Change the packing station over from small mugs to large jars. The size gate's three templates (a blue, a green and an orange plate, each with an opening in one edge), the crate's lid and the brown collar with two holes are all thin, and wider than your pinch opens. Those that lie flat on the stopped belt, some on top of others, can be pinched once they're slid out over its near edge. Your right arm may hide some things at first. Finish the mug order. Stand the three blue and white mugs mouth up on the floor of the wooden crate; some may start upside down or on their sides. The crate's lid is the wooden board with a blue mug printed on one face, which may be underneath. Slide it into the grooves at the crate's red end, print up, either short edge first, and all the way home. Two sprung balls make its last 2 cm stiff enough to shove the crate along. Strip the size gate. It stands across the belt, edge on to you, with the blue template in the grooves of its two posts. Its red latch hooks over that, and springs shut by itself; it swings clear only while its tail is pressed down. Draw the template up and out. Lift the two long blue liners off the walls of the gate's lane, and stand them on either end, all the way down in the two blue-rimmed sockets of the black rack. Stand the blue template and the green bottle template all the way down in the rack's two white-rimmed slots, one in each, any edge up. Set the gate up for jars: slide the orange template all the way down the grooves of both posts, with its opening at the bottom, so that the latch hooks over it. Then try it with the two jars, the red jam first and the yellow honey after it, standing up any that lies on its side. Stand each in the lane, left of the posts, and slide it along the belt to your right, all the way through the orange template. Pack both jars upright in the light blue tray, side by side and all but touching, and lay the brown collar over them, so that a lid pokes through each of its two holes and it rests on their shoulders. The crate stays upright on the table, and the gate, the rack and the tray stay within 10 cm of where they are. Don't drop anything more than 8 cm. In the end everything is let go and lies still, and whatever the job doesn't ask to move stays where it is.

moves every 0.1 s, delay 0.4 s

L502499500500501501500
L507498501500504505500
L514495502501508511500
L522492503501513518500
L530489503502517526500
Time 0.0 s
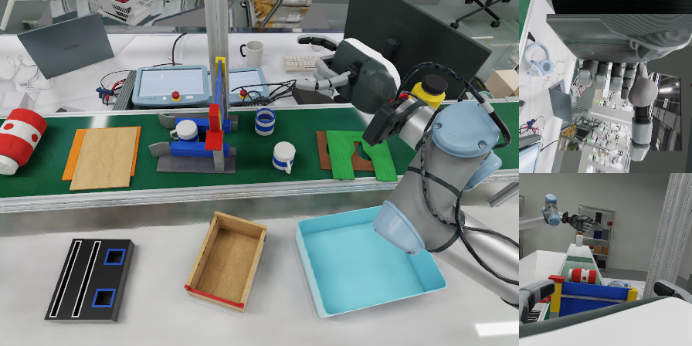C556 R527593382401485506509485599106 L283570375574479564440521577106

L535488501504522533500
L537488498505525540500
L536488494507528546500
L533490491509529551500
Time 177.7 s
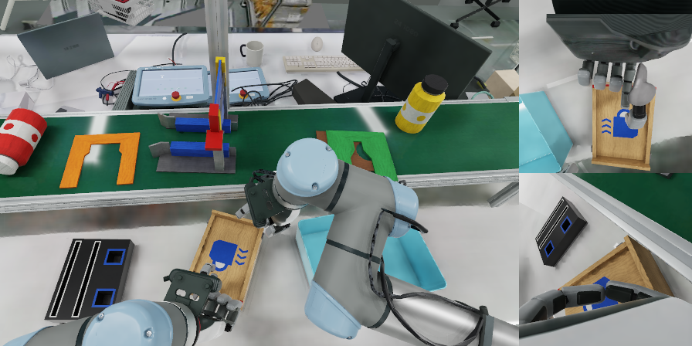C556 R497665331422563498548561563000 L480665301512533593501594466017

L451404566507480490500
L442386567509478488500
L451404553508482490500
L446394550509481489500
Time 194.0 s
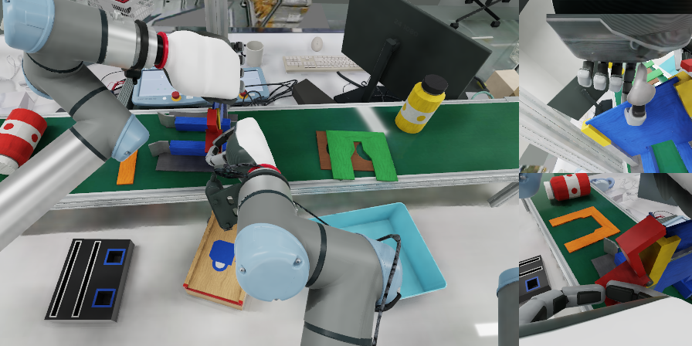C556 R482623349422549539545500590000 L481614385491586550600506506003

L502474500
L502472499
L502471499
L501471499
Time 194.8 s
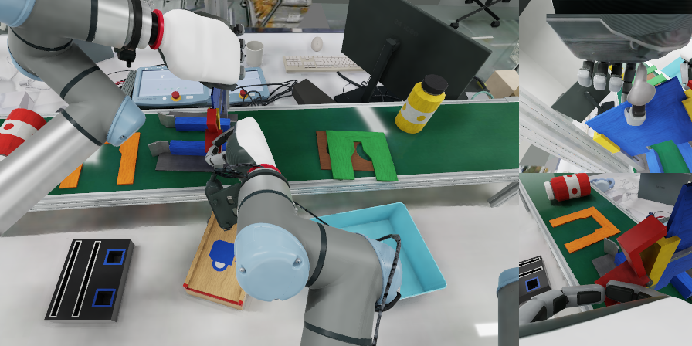C556 R481623349422549539544500590000 L481604385491586550600506506003

L501472499
L501471499
L501471499
L501471499
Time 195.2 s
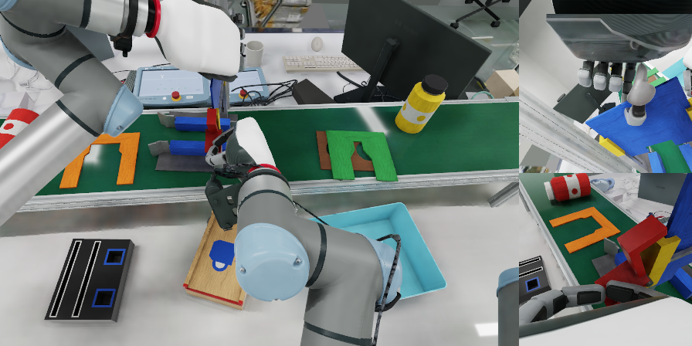C556 R481623349422549539544500590000 L481599385491586550600506506003

L502477499
L502477499
L502476500
L501474500
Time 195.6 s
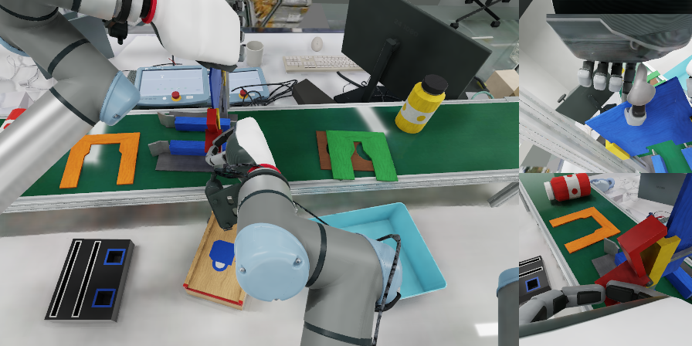C556 R481623349422549539544500590000 L481594385491586550600506506003

L501472500
L501472500
L501472500
L500472500
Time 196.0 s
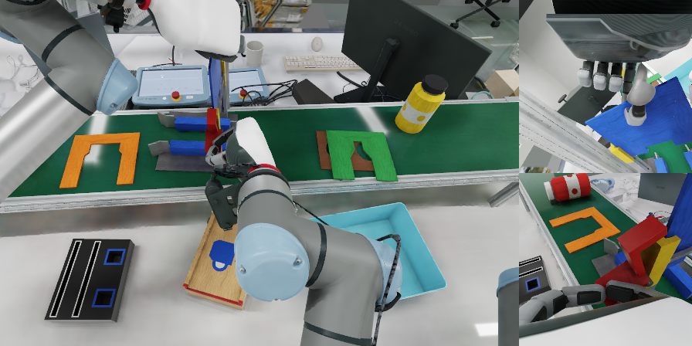C556 R481623349422549539544500590000 L481589385492586550600506506003

L500477500
L500477500
L501477500
L501475500
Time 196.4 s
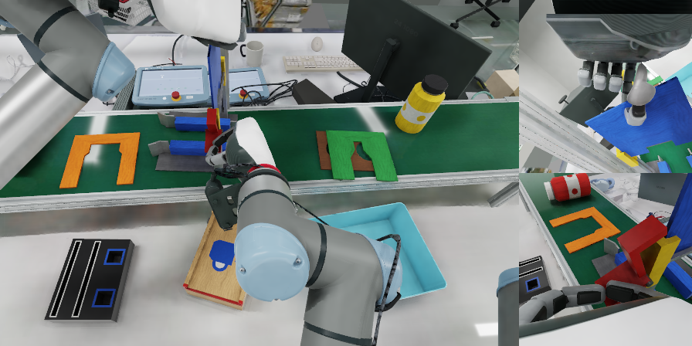C556 R481623349422549539544500590000 L481583385492586550600506506003

L501474500
L501473499
L500478499
L500477499
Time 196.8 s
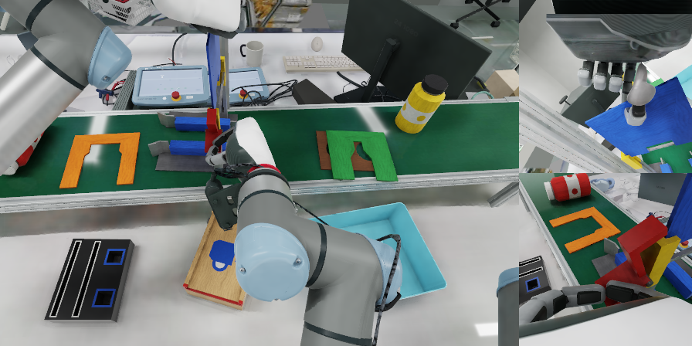C556 R481623349422549539544500590000 L481578385492586550600506506003

L500477500
L500477500
R501495500 L501481500
R500490500 L501486500
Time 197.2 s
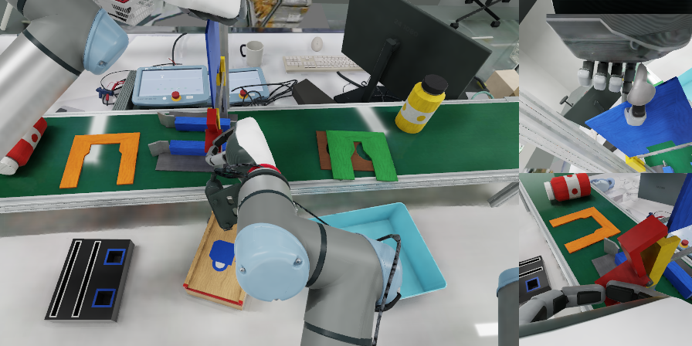C556 R481623349422549539544500590000 L481572384492586550600506506003

R500488500 L501491500
R500485500 L501494500
R499483500 L500496500
R499484500 L500497500
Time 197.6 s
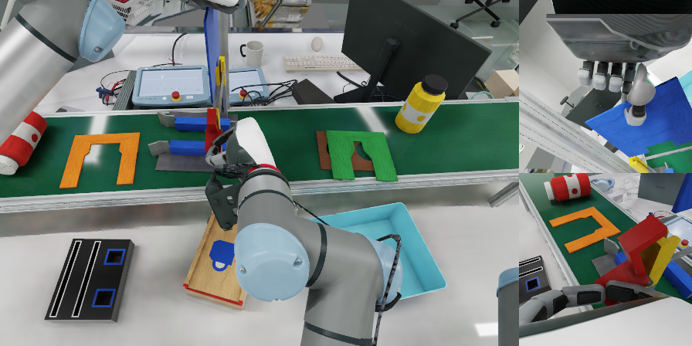C556 R482623349422549539544500590000 L481568384492586550600506506003

R499486498 L500498500
R499487496
R499489494
R499490493
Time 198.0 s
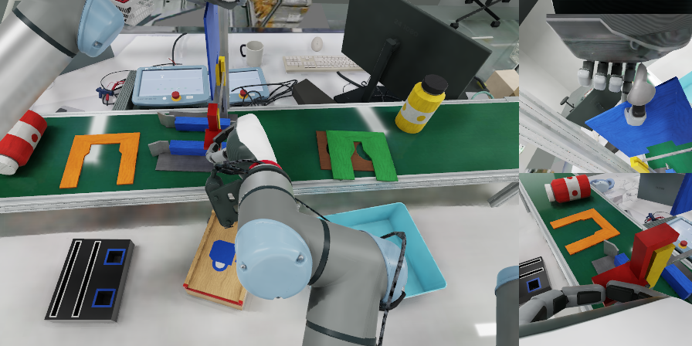C556 R482620349422549539545500590000 L481566385492586550600506506003

R499491492
R498492492
R498493493
R498493493
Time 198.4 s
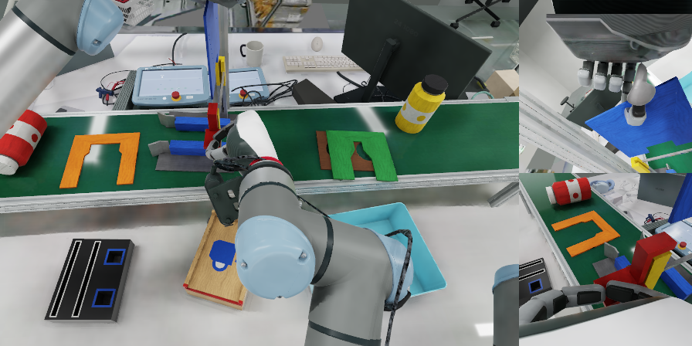C556 R482618348422549539545500590000 L481566385492586550600506506003

R498494494
R498494494
R498494495
R498494495
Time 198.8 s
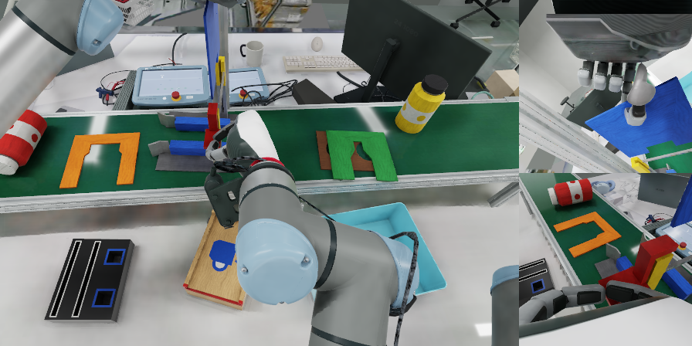C556 R482616346422549539545500590000 L481566384492586550600506506003

R498495495
R498495495
R498495495
R498495496
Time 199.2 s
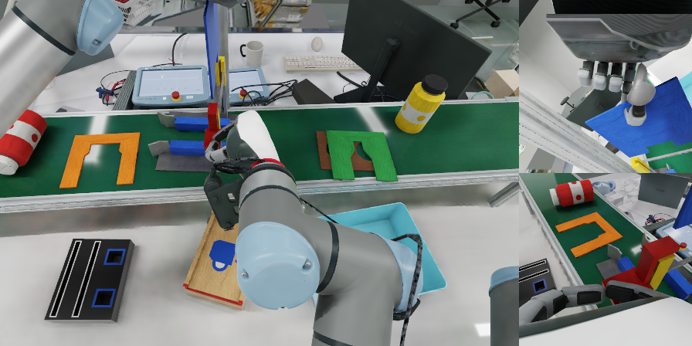C556 R482615345422549539545500590000 L481566385492586550600506506003

R498495496
R498495496
R498495496
R498495495
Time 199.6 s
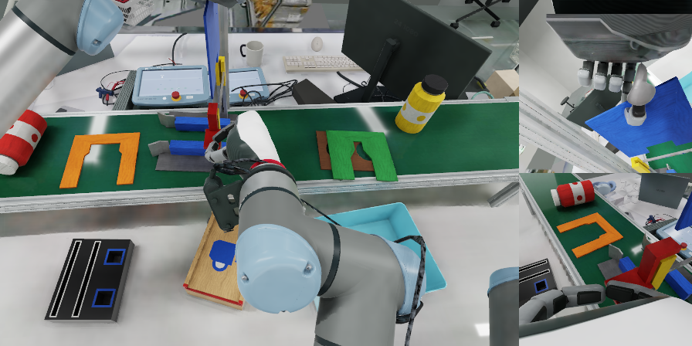C556 R482614344422549539545500590000 L481566385492586550600506506003

R498495495
R498496496
R498496497
R498497498
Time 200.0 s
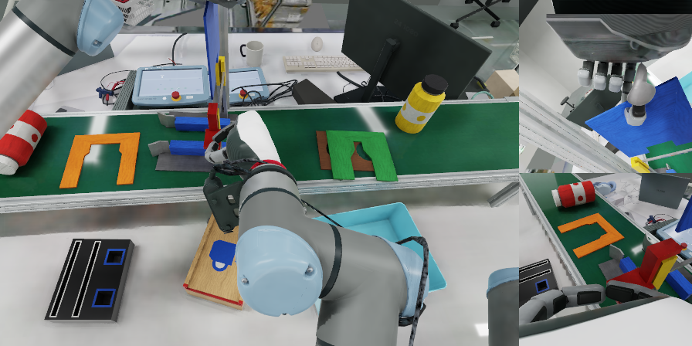C556 R482614344422549539545500590000 L481566385492586550600506506003

R498497498
R498498498
R498498499
R498499499
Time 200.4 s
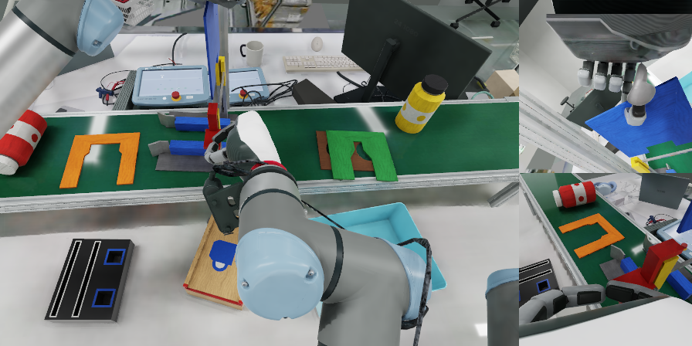C556 R482613343422549539545500590000 L481566385492586550600506506003

hold
hold
hold
hold
hold
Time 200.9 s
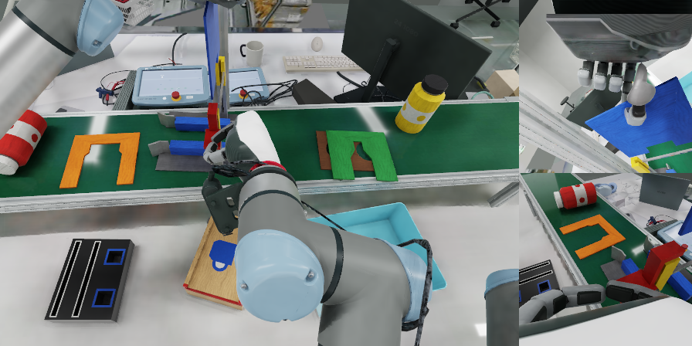C556 R482613342422549539544500590000 L481566385492586550600506506003

L495500499502501502500
L485501497505502506500
L480501496506503508500
L481501497506502507500
L485500498504501505500
L491500499502501503500
L495500500
L497499500
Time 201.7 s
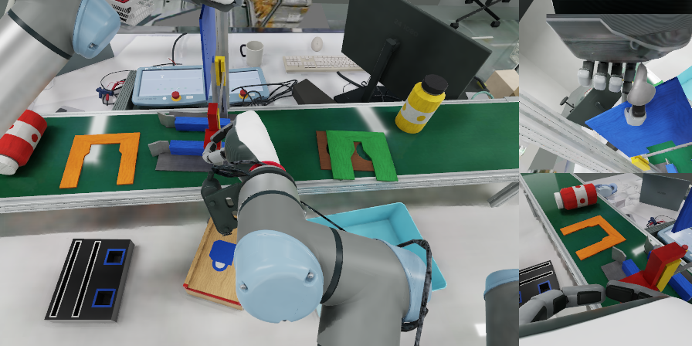C556 R482612342422548539544500590000 L478567384489584553599510504003

L498499501
L498499501
hold
hold
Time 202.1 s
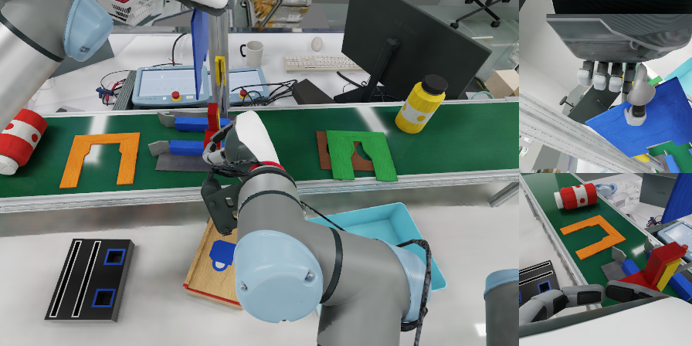C556 R482613342422548539544500590000 L476567383487583555599513504003

hold
hold
L498503499
L489512495500499499500
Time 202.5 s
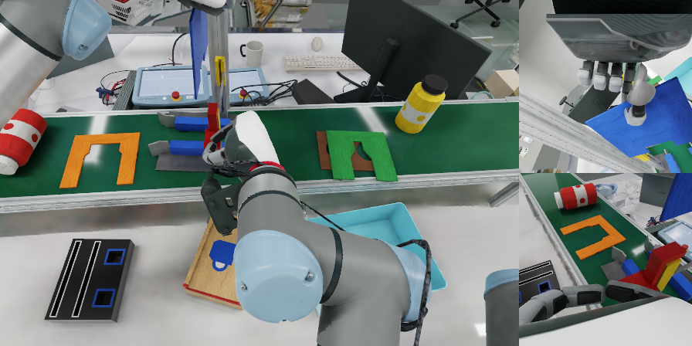C556 R482613342422549539544500590000 L476566383487583555599513504003

L475526489500499498500
L459541480499499497500
L443556468499498496500
L429568455498498495500
L418576441498498495500
L435560450498499496500
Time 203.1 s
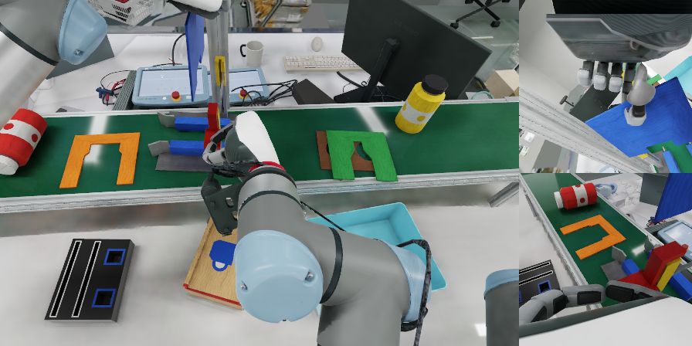C556 R482613342422549539544500590000 L473569383487583555599512504003

L431561438498499495500
L428560426497498495500
L422561409497498494500
L439547424498498495500
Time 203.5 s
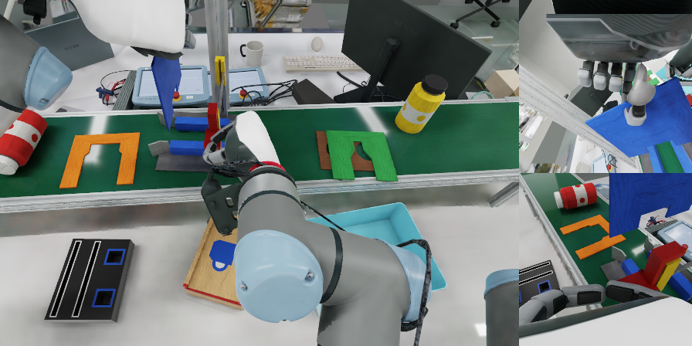C556 R482613342422549539544500590000 L454586373490584553599508506003

L440542414498498495500
L443536407498499495500
L444532397497499494500
L447526392497499494500
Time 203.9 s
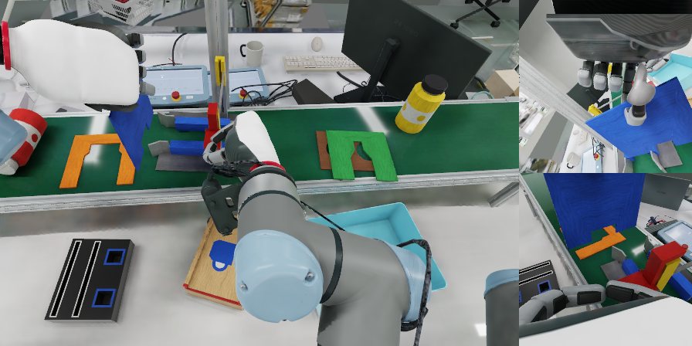C556 R482613342422549539544500590000 L438599358492585552600505507003

L454519395497499494500
L463512405497499495500
L473506420498499496500
L482502441498499497500
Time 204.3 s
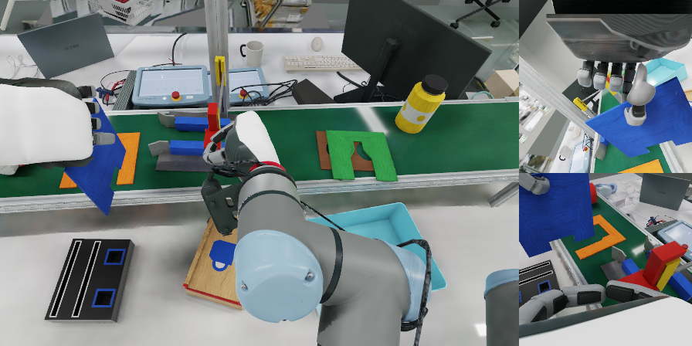C556 R482613342422549539544500590000 L423608337495587550600501509003

L490500461
L495500477
L499500488
L500500494
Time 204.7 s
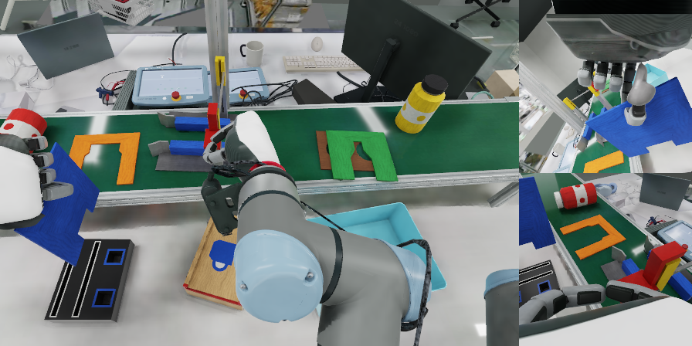C556 R482613342422549539544500590000 L413612314498588548599497510003

L501499497
L502499498
L502499499
hold
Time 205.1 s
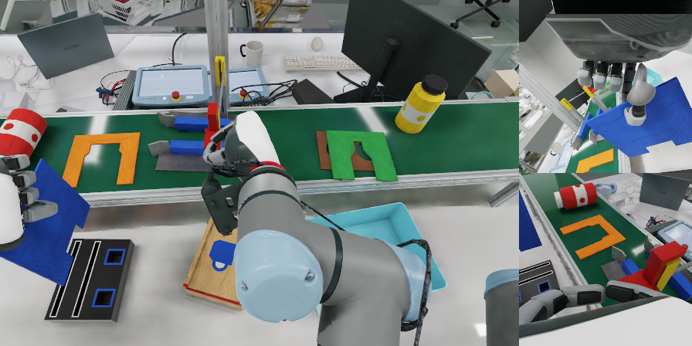C556 R482613342422549539544500590000 L410612307499588547599496510003

hold
hold
hold
hold
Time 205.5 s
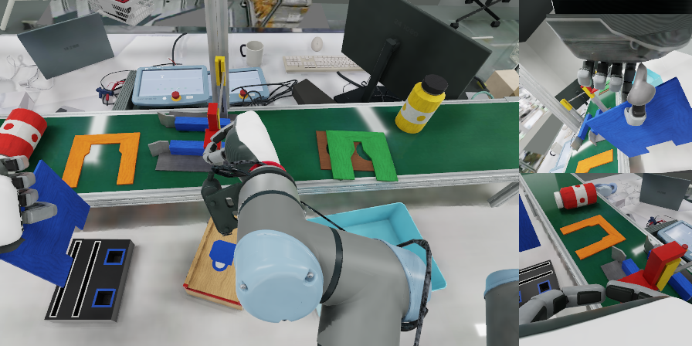C556 R482613342422549539544500590000 L411612307499588547599496510003

L488526503501500502500
L460585502502502505500
L428641489503503510500
L433630488503503509500
L447599486502502507500
L450584479502502507500
L465555483501501505500
L475538487501501504500
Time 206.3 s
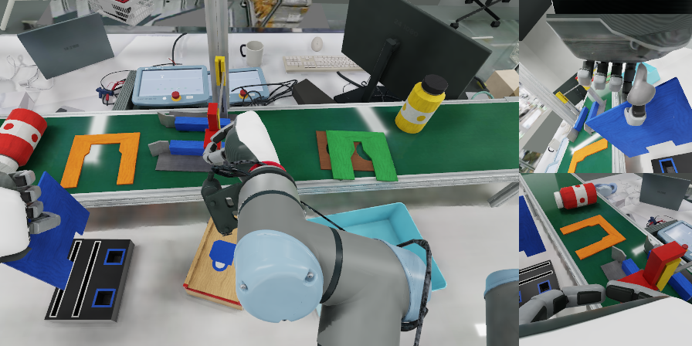C556 R482613342422549539544500590000 L404628308497588548600499509003

L485522491
L491512495
L495506497
L497503499
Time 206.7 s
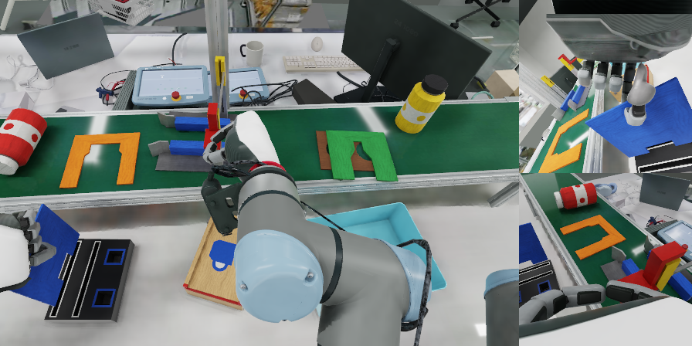C556 R482613342422549539544500590000 L391651303492586550600505507003

L498502499
hold
hold
hold
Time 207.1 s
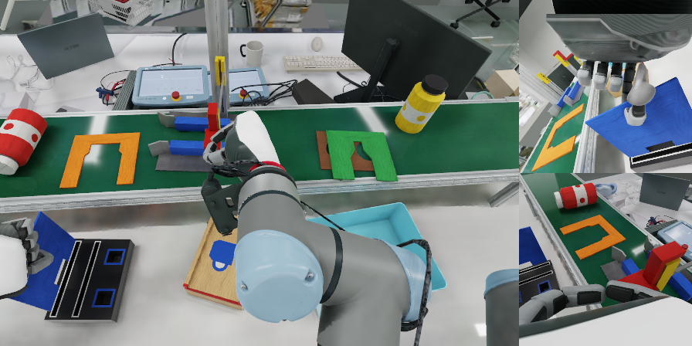C556 R482613342422549539544500590000 L389654302491586550600506507003

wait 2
L501500501499500499500
L501500502
L501501503497500499500
L500502503497500499500
L500502504497500500500
L499502503
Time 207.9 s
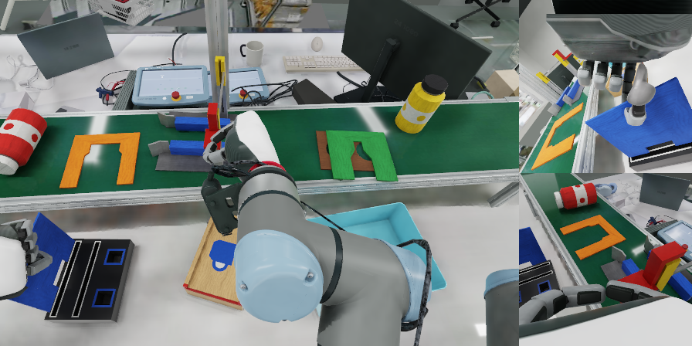C556 R482613342422549539544500590000 L389654302491586550600506507003

L499502503497500500500
L499503503497500500500
L499503503497500500500
L500503503496500500500
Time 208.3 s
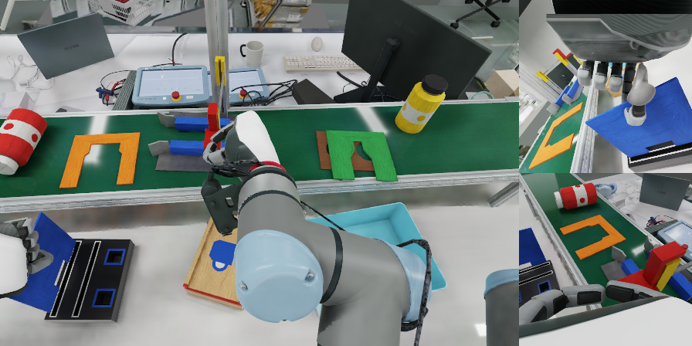C556 R482613342422549539544500590000 L389655303492587548600506507003

L500503503497500500500
L500502503
L500501502
hold
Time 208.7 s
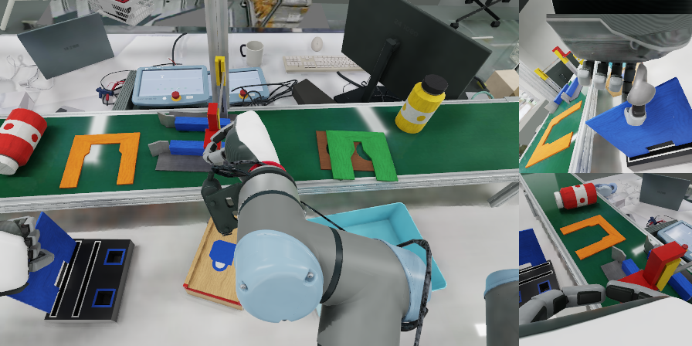C556 R482613342422549539544500590000 L389655303492589546600506507003

hold
hold
hold
hold
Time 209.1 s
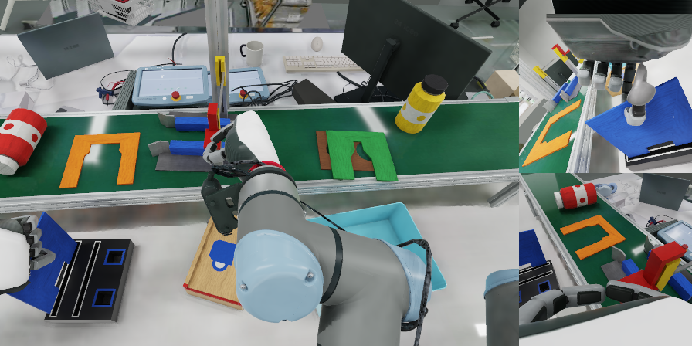C556 R482613342422549539544500590000 L389656304492589544600506506003

L499502500
L500503500
L500504500
L500505500
L501506500
L501507500
L501507500
L501507500
L501506501
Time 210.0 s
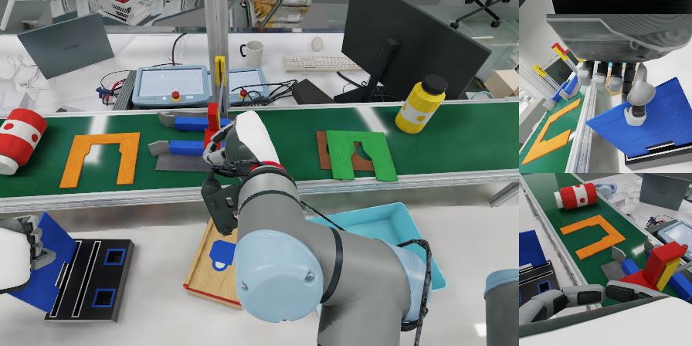C556 R482613342422549539544500590000 L389657304492590544600506507003

L500505502
L500504504
L500503505
L500504504
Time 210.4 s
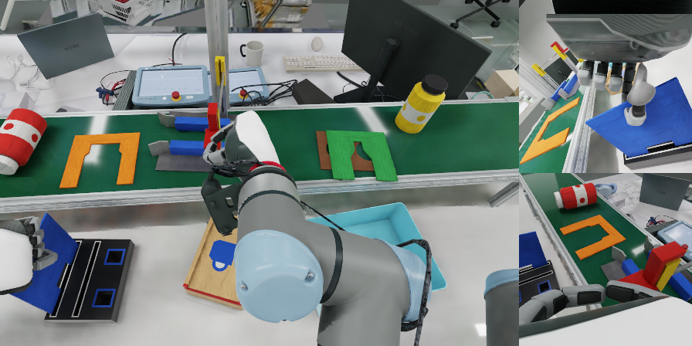C556 R482613342422549539544500590000 L389658304492590544600506507003

L501505503
L501507502
L500508501
L501509498501500500500
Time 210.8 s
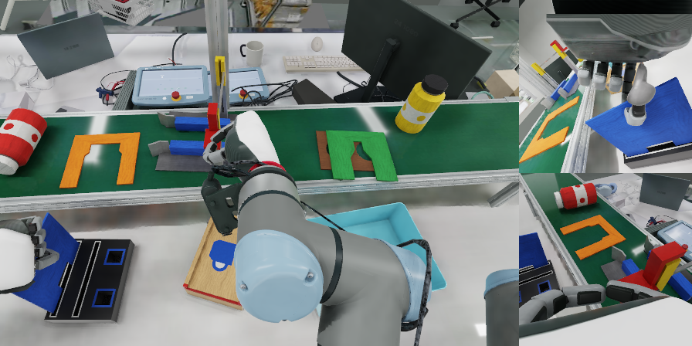C556 R482613342422549539544500590000 L389659305492590544600506507003

L501508496502500499500
L501508494503500500500
L500507494503500500500
L500506493503500500500
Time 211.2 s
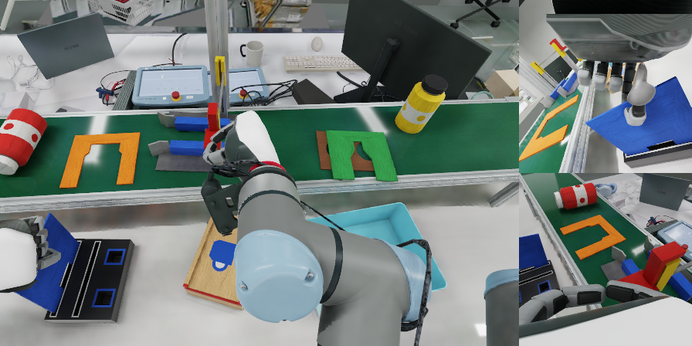C556 R482613342422549539544500590000 L389661305492590544600506507003

L500505494503500500500
L500504494503500500500
L501504494503500500500
L501504494503500500500
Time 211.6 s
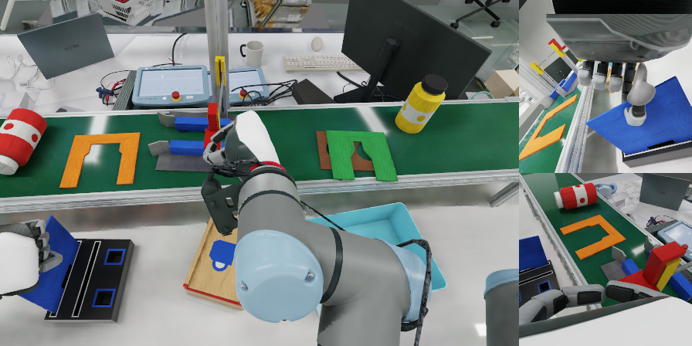C556 R482613342422549539544500590000 L389663305492589545600506507003

L501504494503500500500
L501503495
L501503497
L500502498
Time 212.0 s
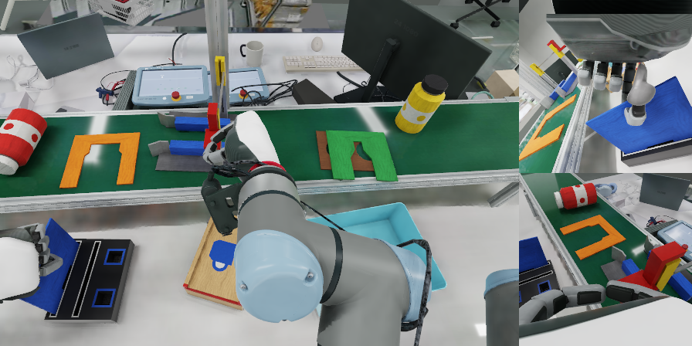C556 R482613342422549539544500590000 L389664303492588547600506507003

L500503498
L500503499
L500504499
L500504499
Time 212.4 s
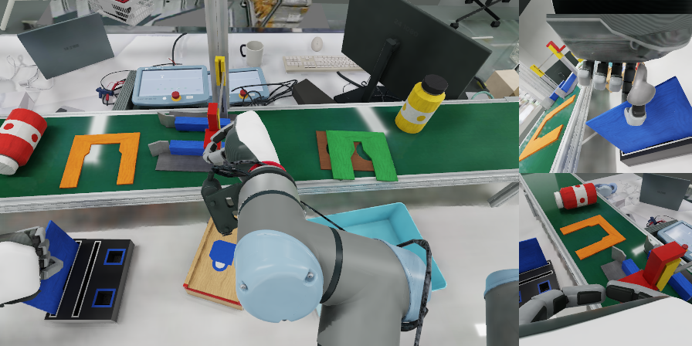C556 R482613342422549539544500590000 L389665303492587549600506507003

L500504499
L500504499
L500505499
L500505499
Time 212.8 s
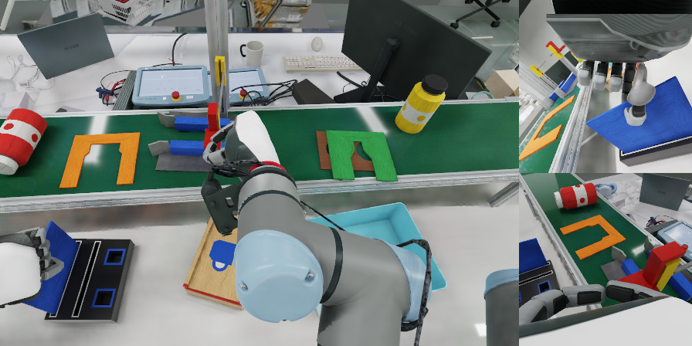C556 R482613342422549539544500590000 L389666302492587549600505507003

L501504499
L501503499
L501502499
hold
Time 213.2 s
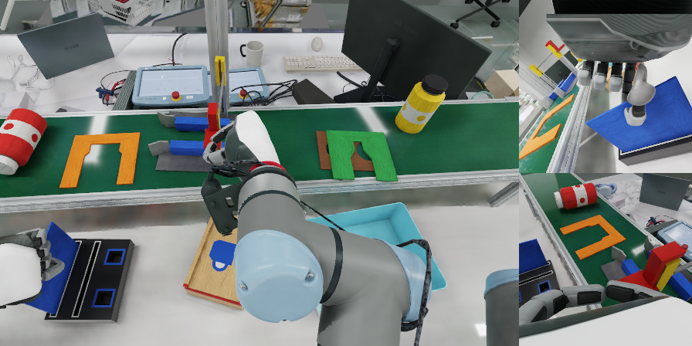C556 R482613342422549539544500590000 L389667302492587549600505507003

hold
hold
hold
hold
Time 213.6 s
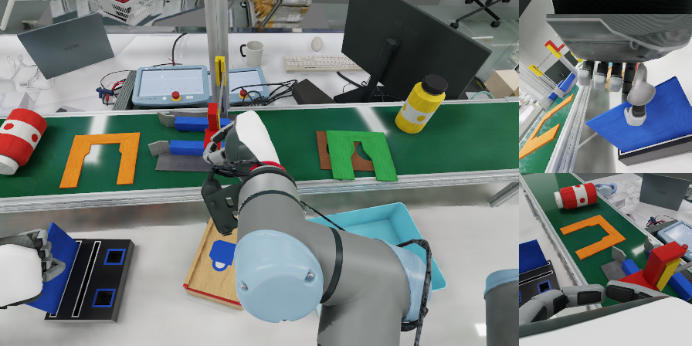C556 R482613342422549539544500590000 L389667302492587550600505507003

hold
hold
hold
L498501499500500498500
L496501499500500497500
L496501500500500497526
L497501500500500498526
L498501500500500499518
L500500500500500499506
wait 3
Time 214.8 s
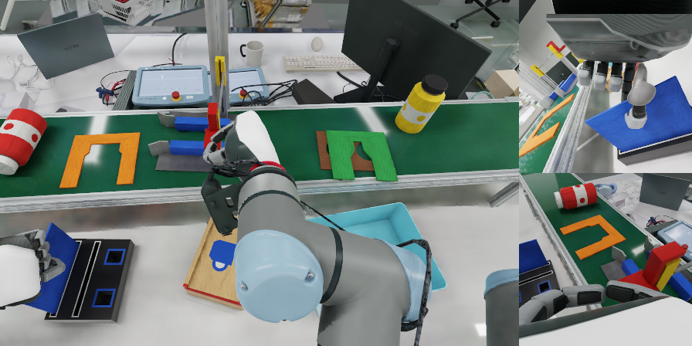C556 R482613342422549539544500590000 L388667302494587549600503507017

L500494497
L500489495
L501485493
L501482491
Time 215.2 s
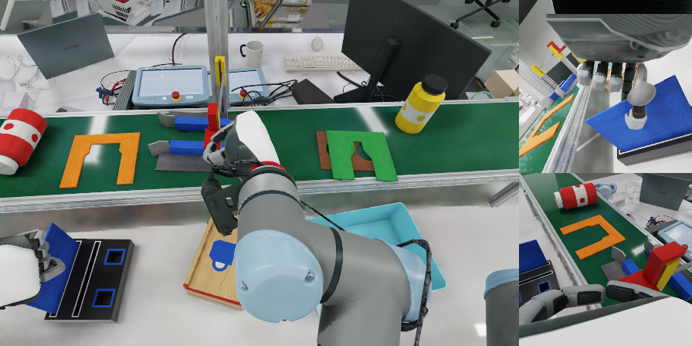C556 R482613342422549539544500590000 L388668302494587549600503507018

L501480490
L501479490
L501478489
L501483491
